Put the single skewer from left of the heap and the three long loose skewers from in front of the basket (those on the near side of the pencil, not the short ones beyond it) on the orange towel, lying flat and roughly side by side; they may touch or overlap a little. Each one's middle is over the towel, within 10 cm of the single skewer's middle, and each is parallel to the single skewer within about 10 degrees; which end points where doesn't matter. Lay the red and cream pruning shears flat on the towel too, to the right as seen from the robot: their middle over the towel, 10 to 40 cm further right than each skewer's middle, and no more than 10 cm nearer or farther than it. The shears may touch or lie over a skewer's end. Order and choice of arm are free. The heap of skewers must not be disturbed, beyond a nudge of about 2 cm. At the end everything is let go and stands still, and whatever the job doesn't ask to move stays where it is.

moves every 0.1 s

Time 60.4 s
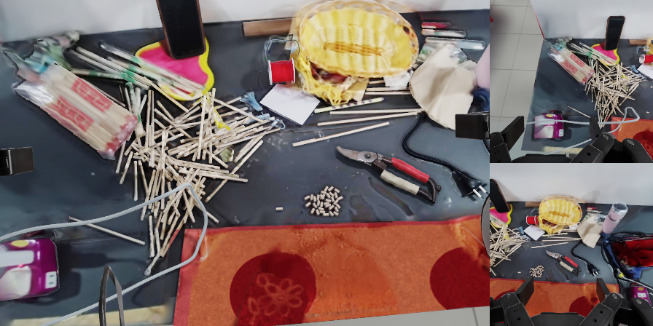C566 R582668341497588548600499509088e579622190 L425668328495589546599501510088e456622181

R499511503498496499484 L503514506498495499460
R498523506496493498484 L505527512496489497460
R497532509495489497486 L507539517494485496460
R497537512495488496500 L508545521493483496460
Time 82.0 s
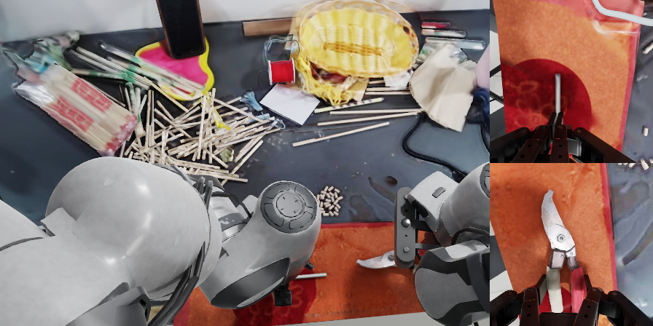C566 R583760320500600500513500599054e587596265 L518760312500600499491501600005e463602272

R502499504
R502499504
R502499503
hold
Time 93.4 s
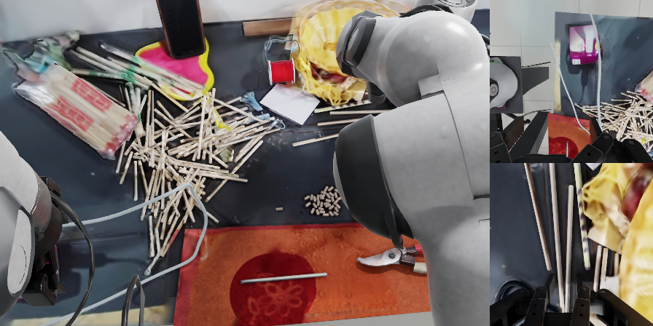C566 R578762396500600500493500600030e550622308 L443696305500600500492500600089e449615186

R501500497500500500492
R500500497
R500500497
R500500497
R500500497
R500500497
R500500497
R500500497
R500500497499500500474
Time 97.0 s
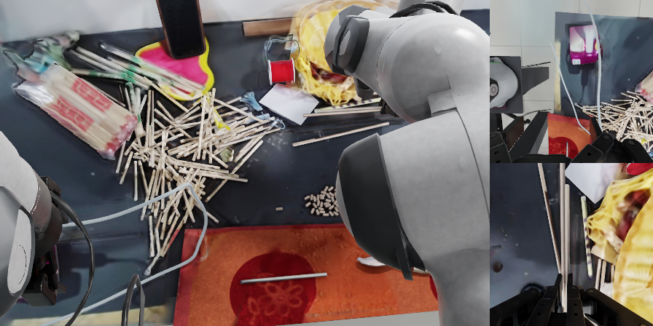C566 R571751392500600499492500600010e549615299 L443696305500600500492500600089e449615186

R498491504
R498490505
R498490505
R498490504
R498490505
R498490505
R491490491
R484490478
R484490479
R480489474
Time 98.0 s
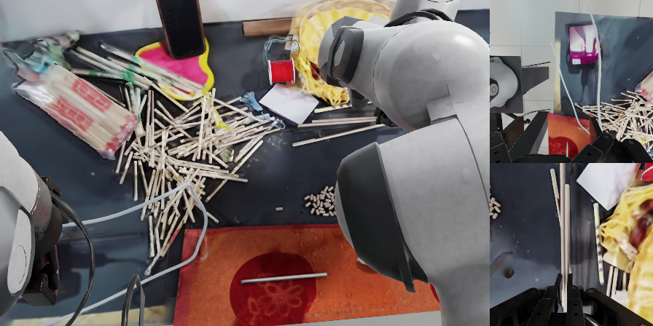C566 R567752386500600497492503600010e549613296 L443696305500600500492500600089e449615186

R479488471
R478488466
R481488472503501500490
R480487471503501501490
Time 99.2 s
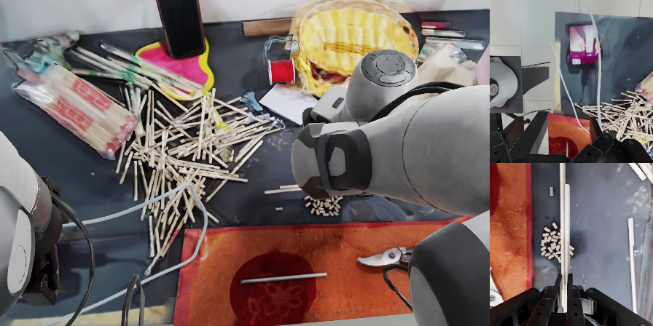C566 R551752353503600497491503599010e559600277 L443696305500600500492500600089e449615186

R476488473503502503490
R475488470503502503490
R478489477503502504490
R476489476503502504490
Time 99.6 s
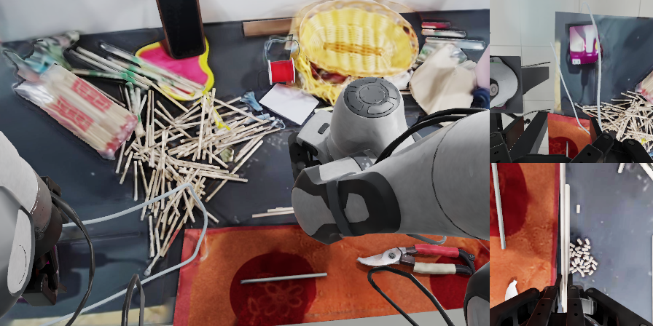C566 R545752342504600497490503599010e566597272 L443696305500600500492500600089e449615186

R476489475503502504490
R474489471503502504490
R477489477503502504490
R476493477503503504490
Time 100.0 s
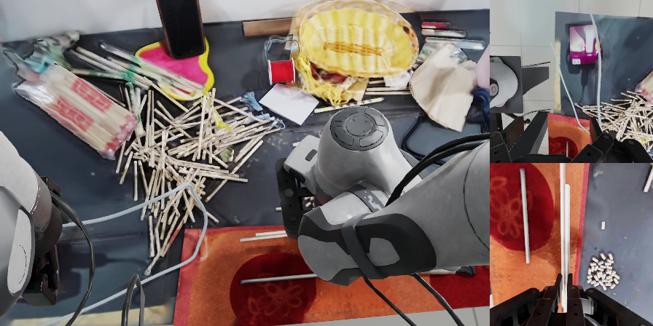C566 R540751331503600497490503599010e574596269 L443696305500600500492500600089e449615186

R477496478504503503490
R478499479504503503490
R481499483503502502490
R486497492503502502490
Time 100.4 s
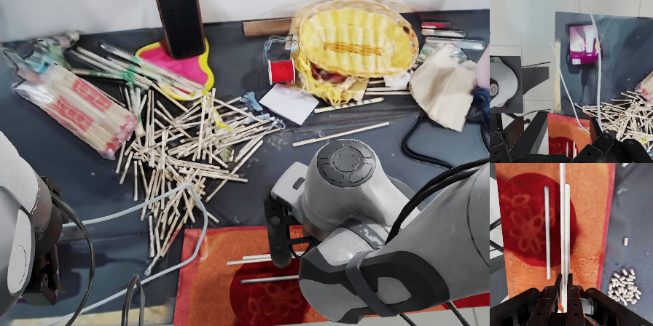C566 R535753321502600497490503599010e576595267 L443696305500600500492500600089e449615186

R489500501503502502490
R491503506503502502490
R492506507503503501490
R493508509502503501490
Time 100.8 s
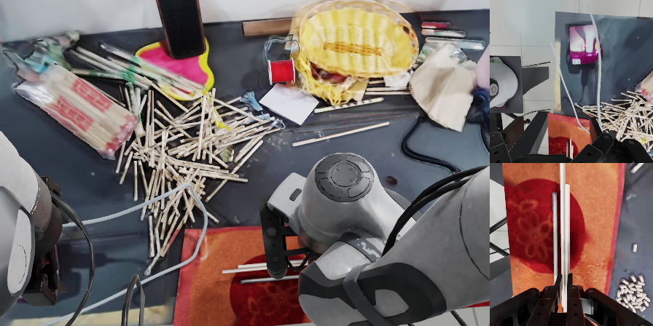C566 R533755318500600498491502600010e574595267 L443696305500600500492500600089e449615186

R495509511502502500490
R496509513
R497509514503501500490
R497508514503501500490
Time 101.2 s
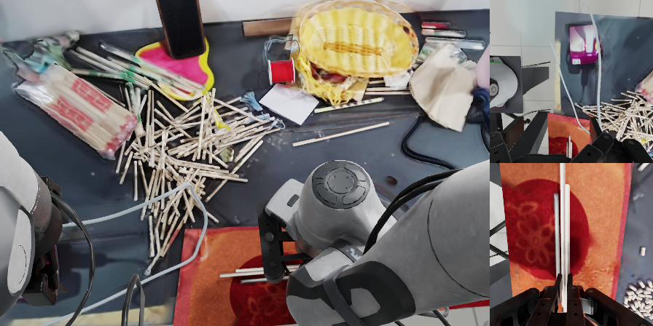C566 R532758317500600497492503600010e569596268 L443696305500600500492500600089e449615186

R497505514503500500490
R497502515503500500490
R496500515
R495498515
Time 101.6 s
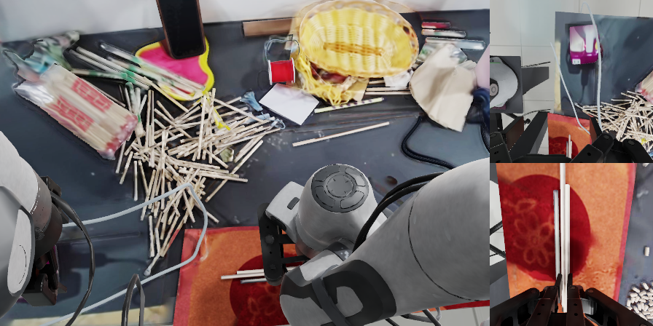C566 R532759316500600498492502600010e565596269 L443696305500600500492500600089e449615186

R495498515
R495498515
R495498515
R495498515
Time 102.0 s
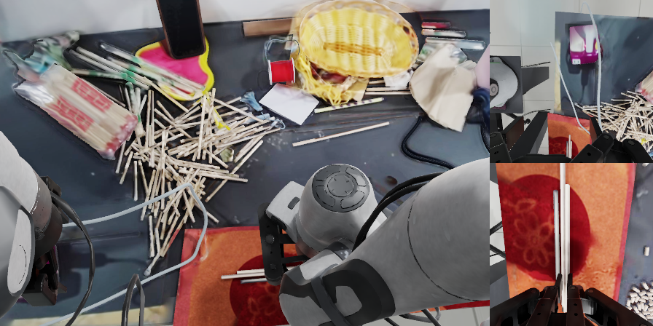C566 R532759317500600498492502600010e565596269 L443696305500600500492500600089e449615186

R495498515
R495498515
R496498513
R496498511
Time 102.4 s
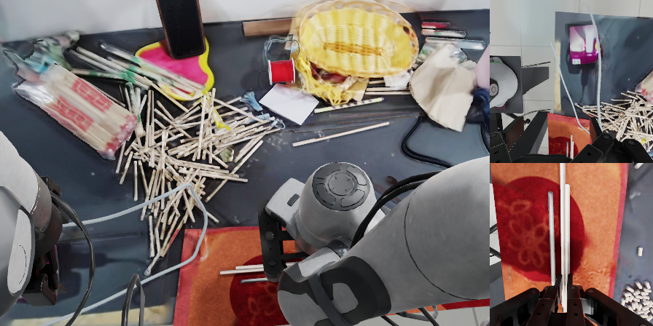C566 R532759319500600499492501600010e564597269 L443696305500600500492500600089e449615186

R497499508
R498499505
R498499504
R498499504
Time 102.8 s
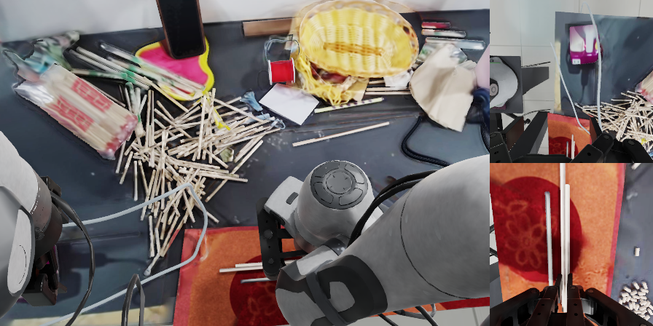C566 R532759319500600500492500600010e564597269 L443696305500600500492500600089e449615186

R498499504
R498499504
R498499503
R498498503
R498498503
R498498503
R498498503
R498498503
R498498503500500500514
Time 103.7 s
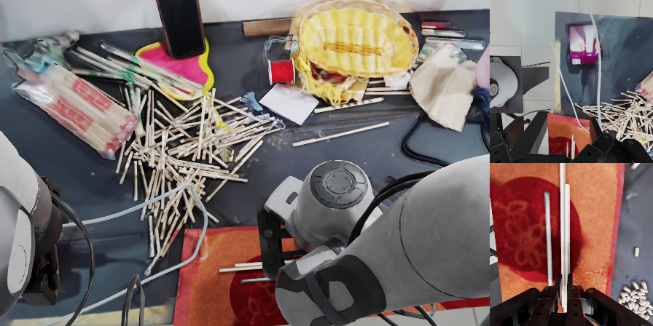C566 R531759320500600500492500600010e564597269 L443696305500600500492500600089e449615186

R498497503500500500512
R499494502500500500512
R500491501
R501477501
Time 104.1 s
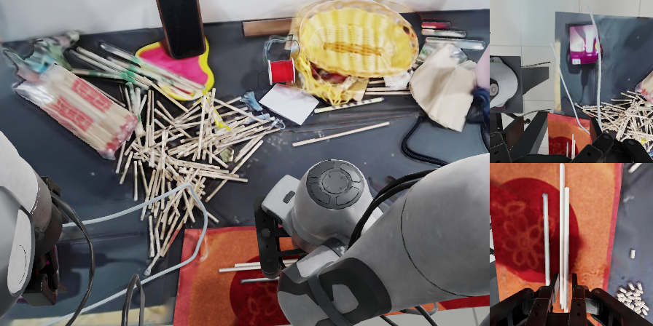C566 R531758321501600501490499599022e565596269 L443696305500600500492500600089e449615186

R501462500
R505461514498501501505
R509463527499500503505
R512471537499499502500
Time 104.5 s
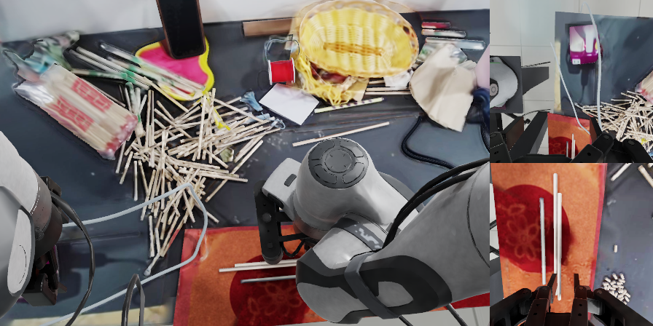C566 R531750326500600501490499599027e576595267 L443696305500600500492500600089e449615186

R517484541499497501500
R519494544498496499500
R519500544498496498500
R515503535498497497500
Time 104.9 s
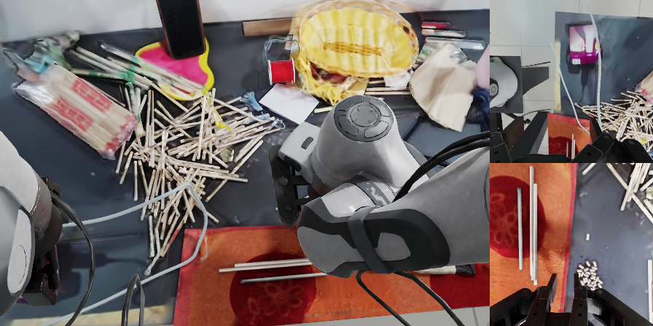C566 R536747338497600501487498599027e576596268 L443696305500600500492500600089e449615186

R514506536499496496500
R514507538498496496500
R516507544498496497500
R515506537499497496500
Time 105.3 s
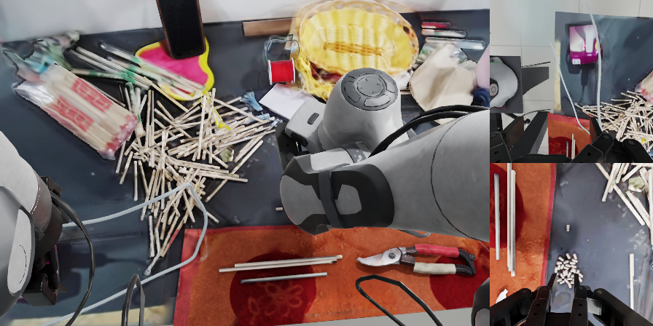C566 R539748349497600501484498599027e565597272 L443696305500600500492500600089e449615186

R516506539499496496500
R516507539498496497500
R516507544497496498500
R514506536497497499500
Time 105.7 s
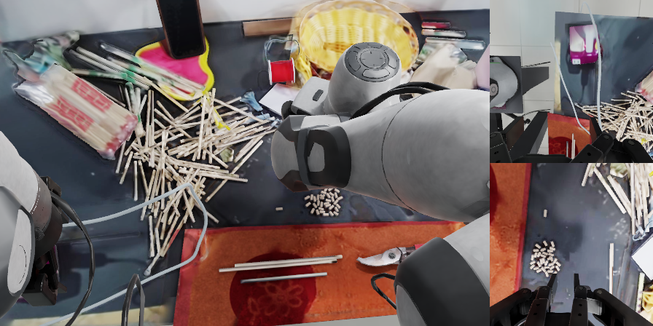C566 R543749361499600502480498598027e554601277 L443696305500600500492500600089e449615186

R513507537497497499500
R512507536497497499500
R511507536497498500500
R510506534497498500500
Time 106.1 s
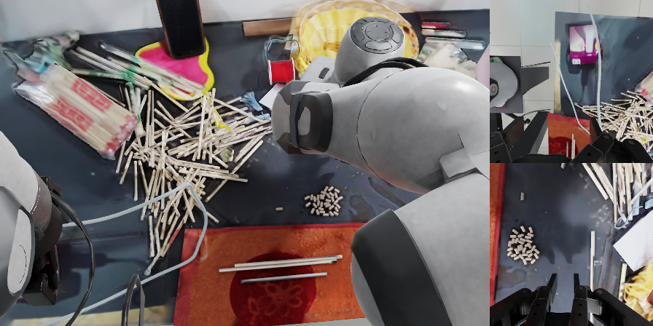C566 R547750371500600502477498597027e549605283 L443696305500600500492500600089e449615186

R507505525497499500500
R505505520497499500500
R504504516e499509516
R503504514497499501500e502507515
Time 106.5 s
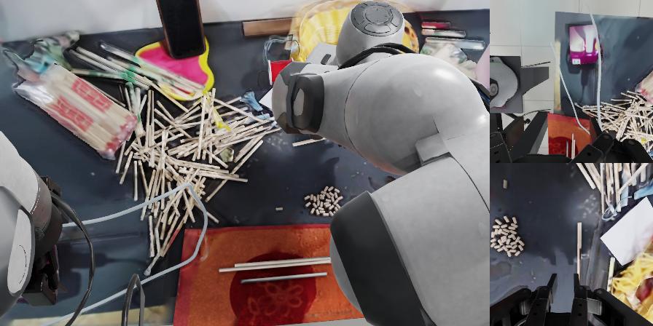C566 R548751378502600502476498597027e546608287 L443696305500600500492500600089e449615186

R504503513497499502500
R505502511497499502500
R505501510
R504501509
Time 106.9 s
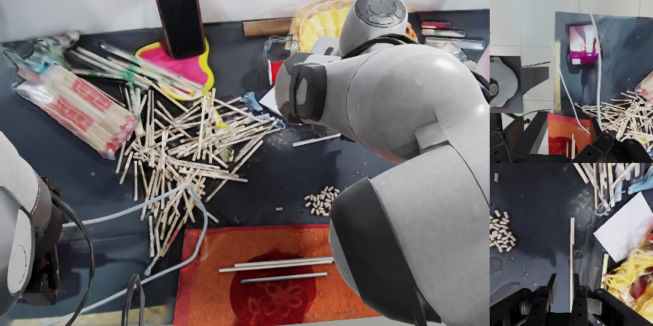C566 R550752381501600502475499597027e546610290 L443696305500600500492500600089e449615186

R503501509
R502501507
R501501504
R500501502
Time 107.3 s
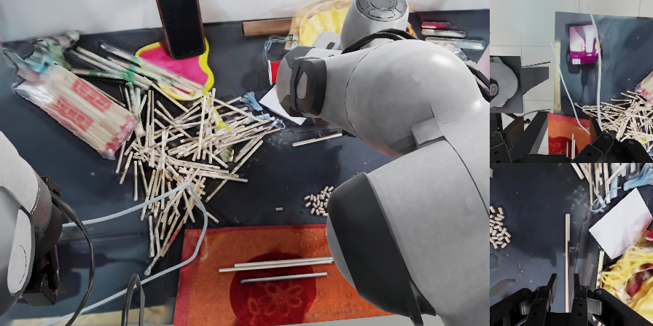C566 R551752384502600502475499597027e546611292 L443696305500600500492500600089e449615186

hold
hold
hold
hold
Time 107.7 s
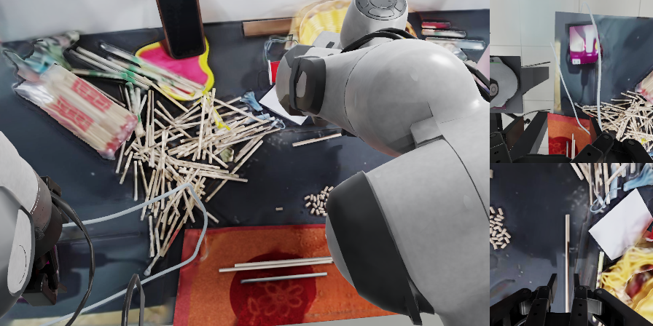C566 R550752383501600501475500597027e546611292 L443696305500600500492500600089e449615186

hold
hold
hold
hold
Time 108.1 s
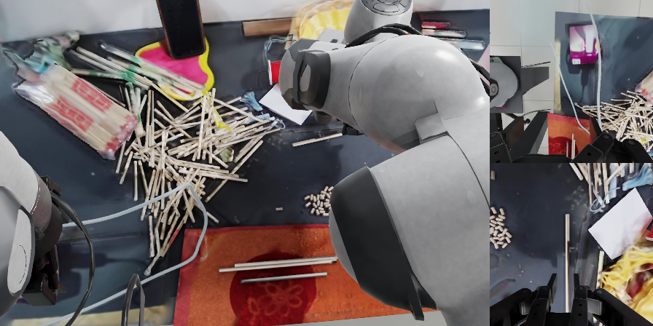C566 R551752384500600499475501597027e547611293 L443696305500600500492500600089e449615186

hold
hold
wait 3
R500508499
R500515499501501499500
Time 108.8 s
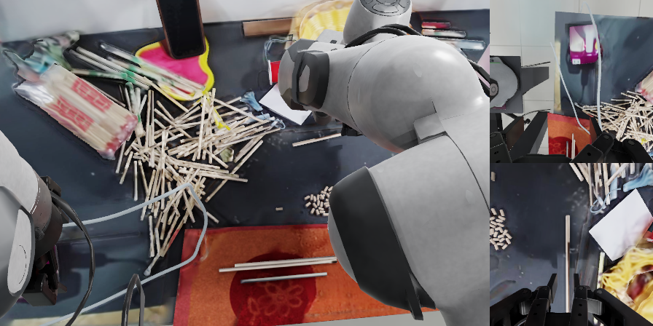C566 R550753383499600499476501597027e546612293 L443696305500600500492500600089e449615186

R501519499
R502520501501501499500
R503517503
R504514505502501499500
